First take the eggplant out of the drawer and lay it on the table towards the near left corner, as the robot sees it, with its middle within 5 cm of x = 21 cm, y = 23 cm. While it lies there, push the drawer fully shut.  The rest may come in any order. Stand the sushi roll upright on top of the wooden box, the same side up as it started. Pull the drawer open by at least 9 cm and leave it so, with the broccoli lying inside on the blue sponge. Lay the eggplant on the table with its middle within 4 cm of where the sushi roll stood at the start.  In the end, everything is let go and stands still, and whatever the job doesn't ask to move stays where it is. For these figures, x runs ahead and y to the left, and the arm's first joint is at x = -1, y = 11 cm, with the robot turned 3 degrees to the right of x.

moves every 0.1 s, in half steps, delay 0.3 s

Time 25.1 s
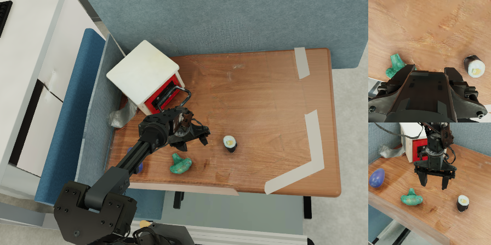C561 R463676325502600500404502474043

R540498503499516502505
R544498504499518502500
R532498501499516502500
R526500501499516502500
R522502501499516502500
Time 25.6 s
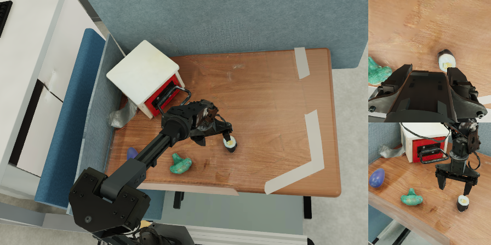C561 R475676327502600500401502485049

R521504498497516501500
R518504499497516501500
R513500499499510502500
R507506499499514502500
R505508498499522502500
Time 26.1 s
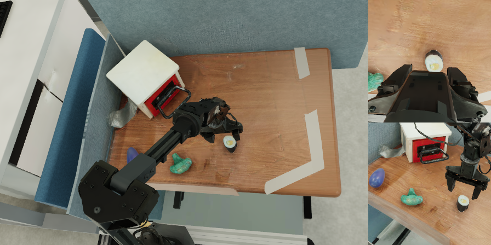C561 R480677328501600500400501499049

R504510500500520500500
R505504498500510500500
R504500500
R504498500
hold
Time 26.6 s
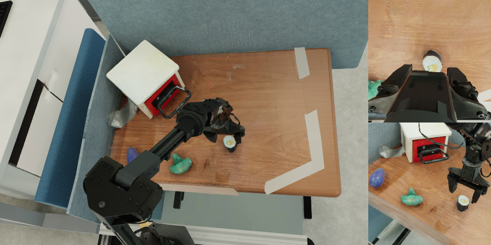C561 R480679327500600499401500511049

R504510500
R509518500
R508534497
R505542498
R502538495
R502528495
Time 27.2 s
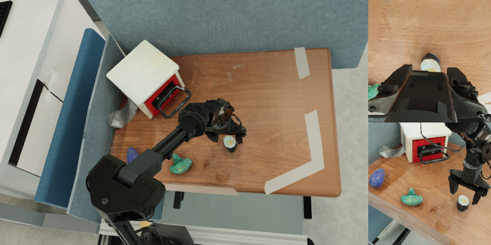C561 R481681328501600500401501511049

R502514496499500502469
R502506496499500502469
R502502496500502500480
R502502496500502500487
R500502496500500500487
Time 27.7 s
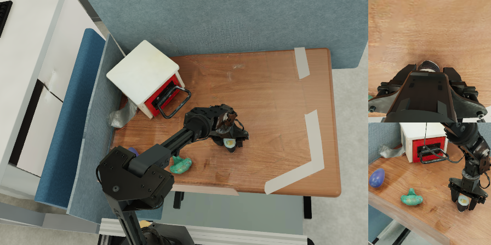C561 R482687328501600500401501511035

R502502496500500500487
R502492496
R499482497
R500460500
R499440502
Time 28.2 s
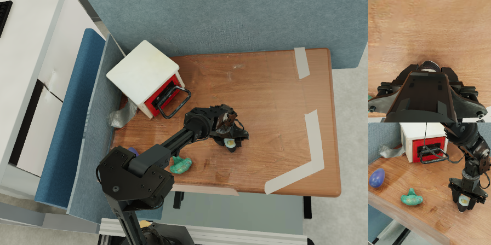C561 R482687328501600500401501511032

R496434509
R490438517
R491454516
R492468514
R493480510
R497486507
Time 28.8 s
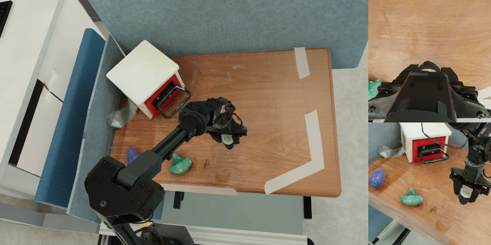C561 R481676328500600498401500512032

R495488506
R496488505
R496488505
R498490505
R498492504
R499496502
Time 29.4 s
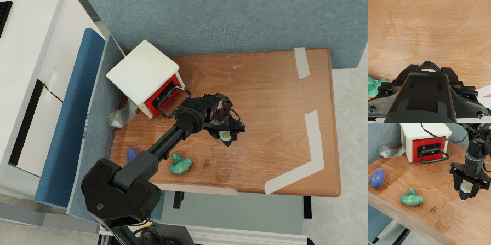C561 R481675328500600498401500512032

R499496502
hold
hold
hold
hold
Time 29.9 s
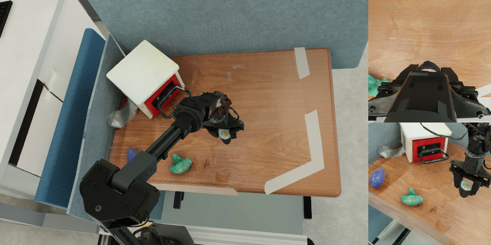C561 R480674329500600499401500512032

R492498508500512500490
R483494514500524500490
R464488532500522500490
R450484543500520500490
R460490537498512499490
R458492536498508499490
R452492540497514501490
R442490546498514499490
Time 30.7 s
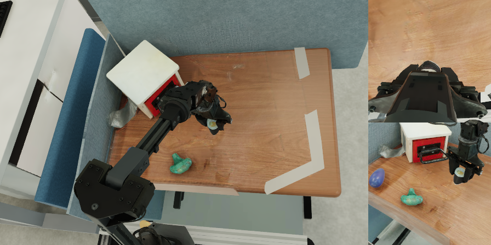C561 R473670335500600500405500531032

R457496533498506499490
R460496530498506499490
R454492539497512501490
R444488547498512499490
R459498532498508499490
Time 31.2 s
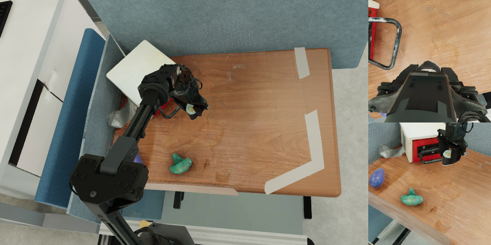C561 R462666345500600499410500544032

R459498532498508499490
R452494538496514500490
R444492547498514499490
R457500533498506499490
R460502530498510499490
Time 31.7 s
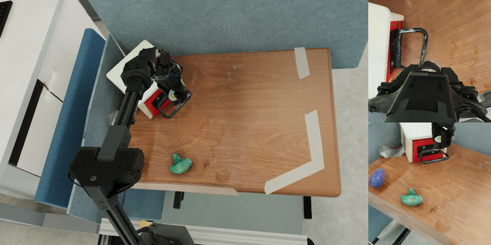C561 R452662353500600499416500554032

R458496536496518498490
R458498536498514499490
R460506530498506499490
R469508526
R474506524498502499490
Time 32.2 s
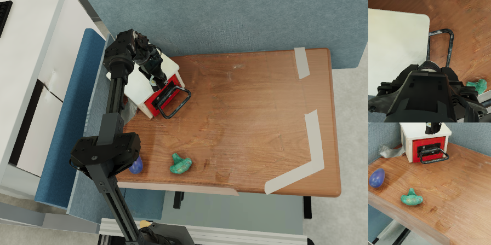C561 R441659363500600499424501565032

R482508516
R486514511
R489514510
R489516510
R490514509
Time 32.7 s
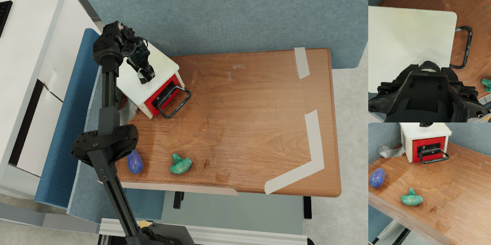C561 R434658368500600500426500567032

R496518505
R499522502
R500524500
R502518501496500498519
R501512503498500499519
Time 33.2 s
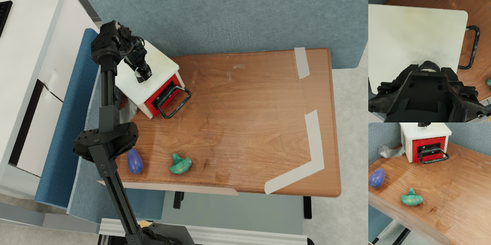C561 R431659370500600499426501567032

R502514501498500499514
R504512502
R502510501
R502508501
R502506501
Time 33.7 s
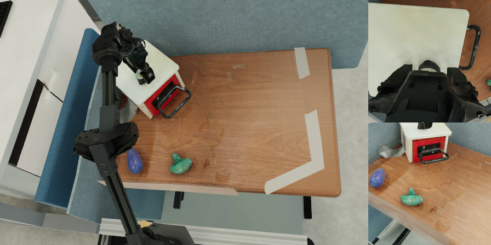C561 R431661370500600498426502567049

hold
hold
hold
hold
hold
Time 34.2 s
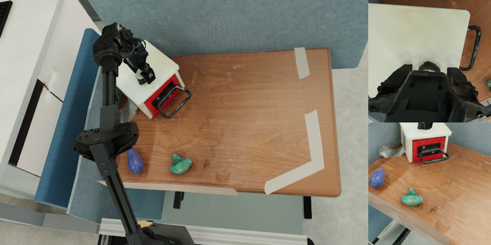C561 R432661370501600498426502567049

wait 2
R500488500
R500476500
R503454499503500503500
R503434499506500507500
R516444488512500512500
R529460478519500517500
R550486466516502518490
R564510460513504515490
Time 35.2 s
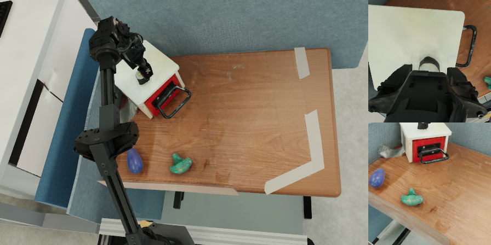C561 R431654369498600500425498566049

R559518461512504512493
R552526462510504511490
R548536467512504512491
R548544467510502513495
R535528476507504510500
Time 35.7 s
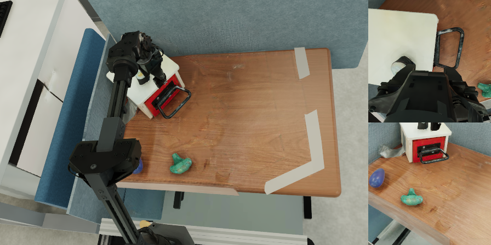C561 R441657362486598511426483565038

R527534484505504504500
R521550487
R520558485
R515558491
R509564495
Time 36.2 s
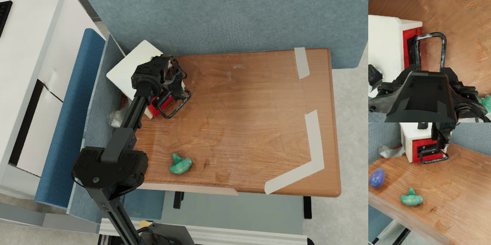C561 R449667356480596518427473563031

R503548497
R504532495
R503514499499502502469
R504504500499502502469
R504502500499502502482
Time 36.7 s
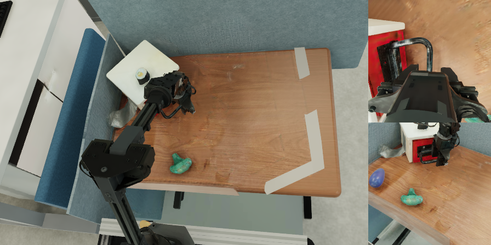C561 R451680355480596518427473563031

R505502498500498500492
R505502498500498500492
R504500500500498500492
R510502491
R520500485
R536500468
R551500455
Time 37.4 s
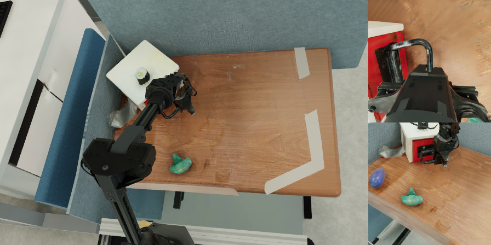C561 R450681355478596519430471565009

R556500448
R559500447
R557500451
R547500458
R540500465
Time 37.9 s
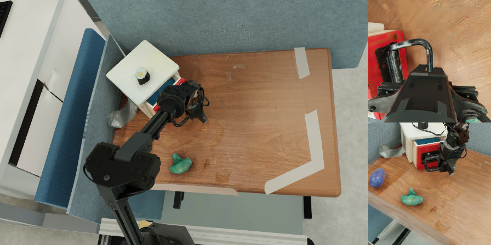C561 R460681346477596519430470565009

R527500479
R522500481
R522500481
R524500480
R522500481
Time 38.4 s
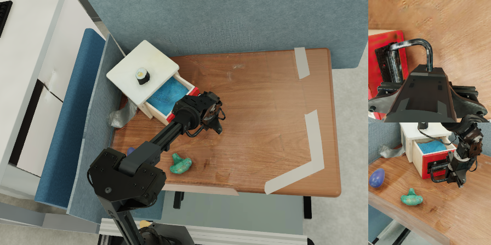C561 R467681340477595519430470565009

R520500485
R517500486
R517500486
R517500486
R515500487
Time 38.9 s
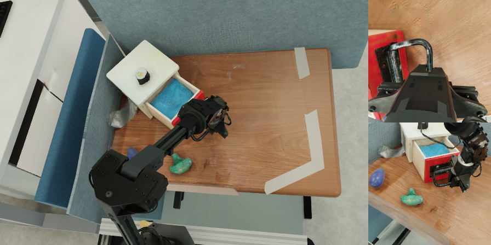C561 R470681337477595519430470565009

R510502491499498497518
R509500495499500497518
R506500496500502500514
hold
hold
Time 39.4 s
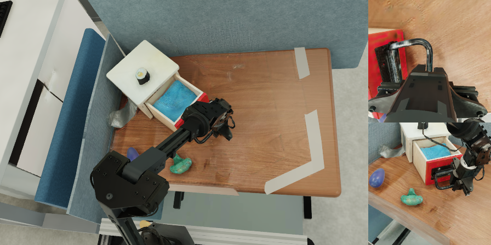C561 R473681335478596519428471563018

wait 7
R500488500
R497476501
R496460505499494497500
R494442508499486497500
R484442506499472493500
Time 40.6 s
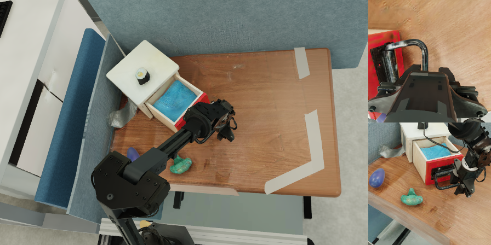C561 R473681334478596518429471564025

R472450499500462491500
R458462492500456491500
R453468488498454490500
R451476482497456492506
R447480481497456492506
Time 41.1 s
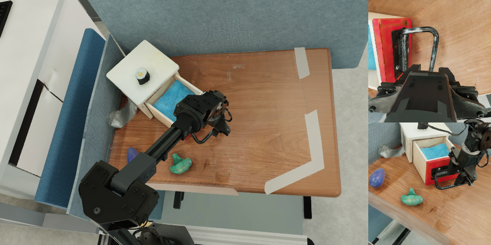C561 R471671333478597512418475552025

R448480479498456490506
R448482479498454490500
R447486481500454491500
R446490478500454491500
R448500479500454489505
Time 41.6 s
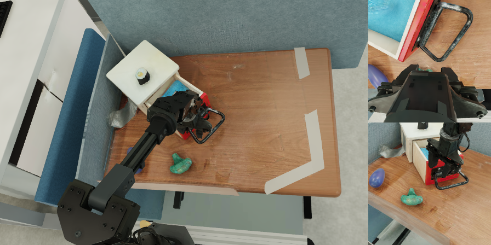C561 R460667329483599503404483520032

R452510481502456490505
R461524485502456490500
R471530491503460493500
R481522494502472495500
R488522497502476495500
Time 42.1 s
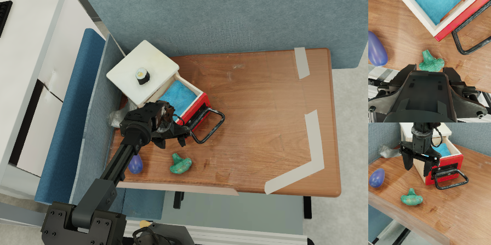C561 R449669322492600497402491481037

R491522500502476495500
R492522499500480496500
R494520499499482497500
R496518500501484498500
R496510500501488498500
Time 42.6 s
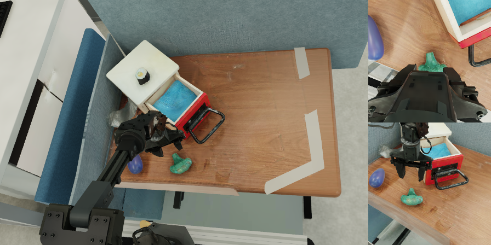C561 R447674321496600498407496463037

R496510500502482496500
R495512502502472495500
R496516500501470494500
R496510500502482496500
R495504502501492498500
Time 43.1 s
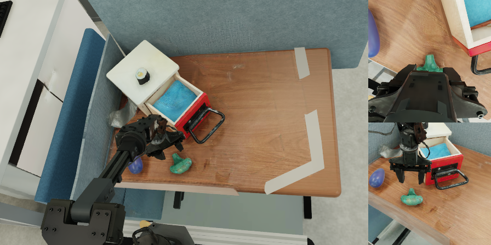C561 R447676321498600499412498453037

R495500502
R495500502
R497500503
R497500503
hold
hold
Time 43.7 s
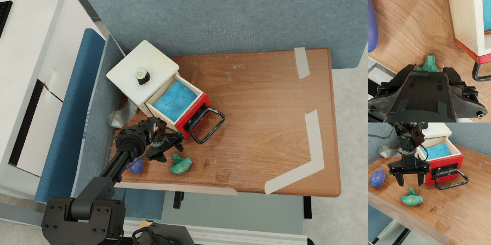C561 R447678321500600500417500445037

hold
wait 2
R500512500
R502522501
R501536498
R500544496
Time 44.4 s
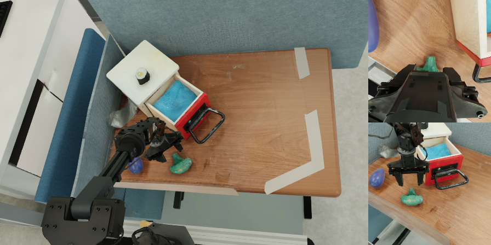C561 R446678322501600500417501444037

R501538494
R501530494
R500516496497500501469
R502506495497500501469
R502502496499502502481
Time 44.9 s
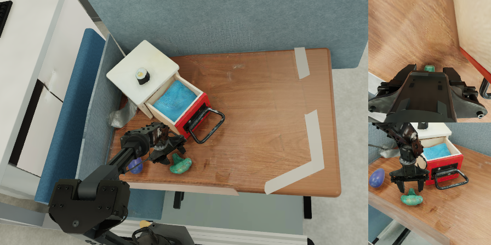C561 R446686322501600501418501443037

R500500496499502502481
R502500496498502499481
R502492496
R499482497
R500460500
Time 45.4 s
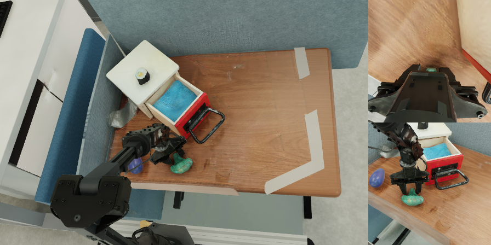C561 R446687322501600500419501442026

R502438505
R503436517
R505442524
R503458519
R501470513
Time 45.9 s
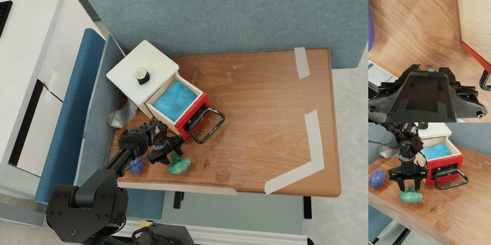C561 R446680322500600498418499443026

R501484507
R500490504
R501492503
R499492502
R499492502
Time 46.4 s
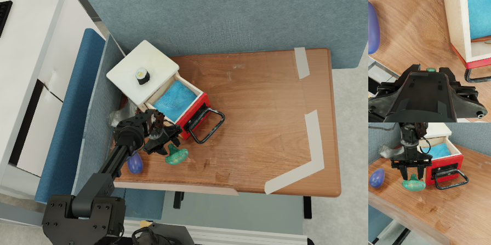C561 R447675324500600498418499443026

R501492503
R501494503
R500496500
hold
hold
hold
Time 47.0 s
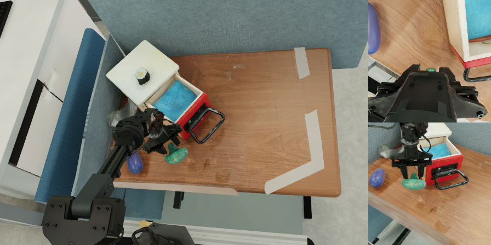C561 R447674324500600499418500443026

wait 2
R500488500500502500490
R499476502500504500490
R502452521502506501490
R503434538502506501490
R504448561504506500490
R504468570
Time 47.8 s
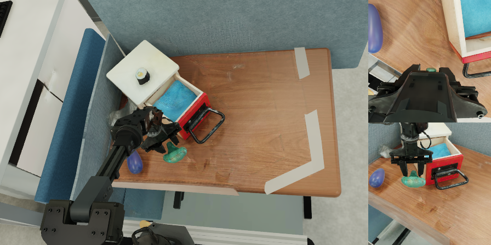C561 R447671325500600498417499445026

R501484571498504499490
R502496545
R500508548
R504514561497502501490
R503518576497504501490
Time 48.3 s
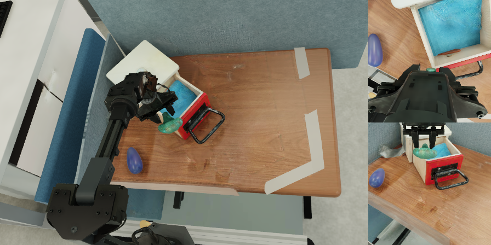C561 R448659339500600501414501449026

R503538563
R502552549
R501554538497502501490
R500534524
R501530513
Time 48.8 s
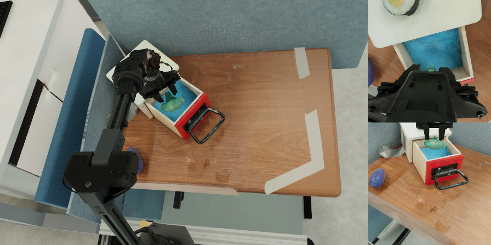C561 R448662353500600500413500450026

R500532509
R499534508
R500532504
R501526503
R499524502
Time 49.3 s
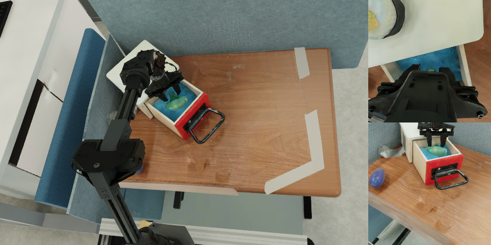C561 R448670358500600499413500451026

R500524500
R502524501
R500526500
R501520498500502500514
R501516498500502500508
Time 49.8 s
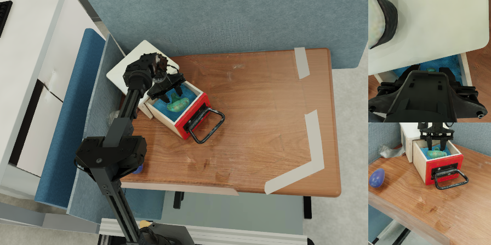C561 R448673358500600500413500451026

R500510500500500500506
R501510498
R500508500
R502508501
R500508500
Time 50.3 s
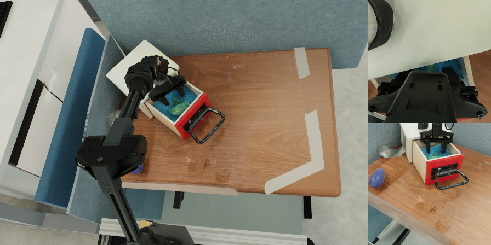C561 R448675358500600500413500452035

R500506500
R501504498
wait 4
R500490500
R500478500
R501454498
R499432497
R485430485503504499500
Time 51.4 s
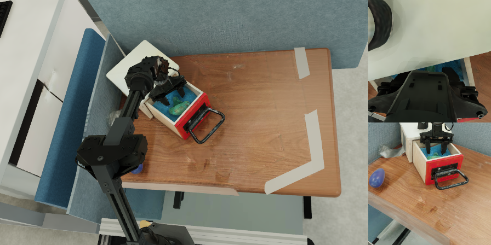C561 R448675358500600500413500452035

R473436468506506501500
R458460451504502500504
R452476441502502501500
R451484439
R468484464
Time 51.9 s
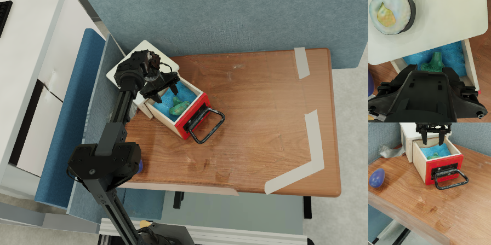C561 R445666354500600499411500454035

R468488464504500500505
R464496453504504500505
R454498442
R465492460
R467496461504500500505
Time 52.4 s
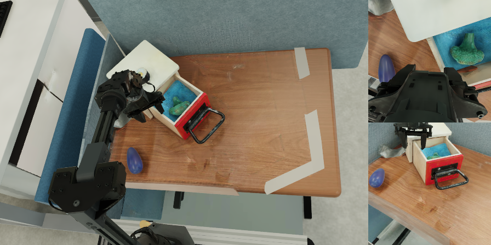C561 R436666341500600497410499457041

R462502452504504500505
R459502449
R462504457504500500500
R468506464
R474506469502500501500
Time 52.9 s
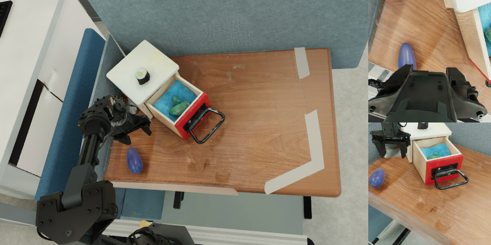C561 R427668329501600497409500459046

R480506480504502502500
R486508487
R490508489
R491506490
R492504494502502501500
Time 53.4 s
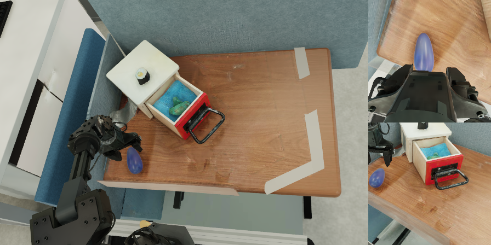C561 R421671321501600497408500461046

R495500498
R496502498
R498508499502502501500
R497508501
R497504501
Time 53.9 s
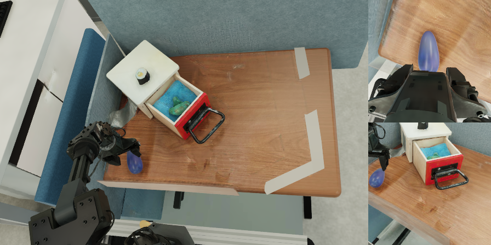C561 R420674319501600498407500462046

hold
R499496502
hold
R497496501
R497496501
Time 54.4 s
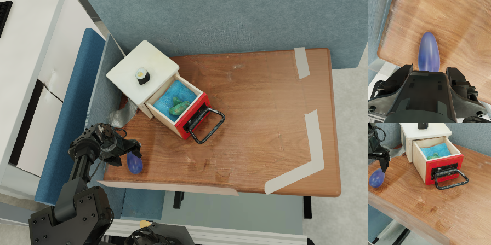C561 R420675319501600498407500463046

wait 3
R499508502
R500518500
R500528500
R501540498499502497500
R501544498
R502542496
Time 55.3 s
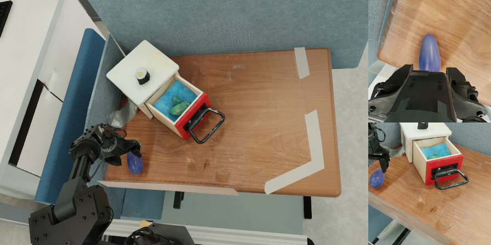C561 R419677320500600500407500463046

R502532496
R502522496
R501512498498500499477
R501506498498500499477
R501504498500500500486
